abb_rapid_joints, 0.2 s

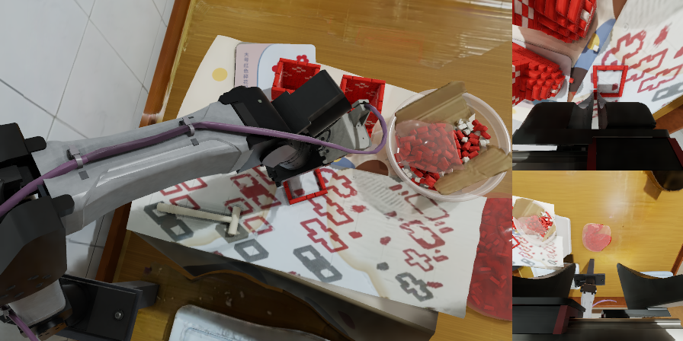R joints -12 85 110 -87 -4 -10, 272 -451 320, 47 -3 -88, -1 -100 2, 87. L joints -47 122 88 -39 5 15, 293 79 26, 14 -27 -95, -89 -46 0, 6. Camera 132 49 639, 23 14 -96, 19 -98 -9
T_ROB_R: MoveAbsJ [-12.1,84.8,110.1,-87.1,-4.3,-10.5], vmax, fine, tool0;
T_ROB_R: g_MoveTo 87.0;
T_ROB_L: MoveAbsJ [-47.1,121.7,88.1,-39.3,4.6,15.3], vmax, fine, tool0;
T_ROB_L: g_MoveTo 6.2;

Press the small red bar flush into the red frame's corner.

T_ROB_L: MoveAbsJ [-47.1,124.4,88.4,-39.4,4.5,15.3], vmax, fine, tool0;
T_ROB_L: g_MoveTo 0.0;
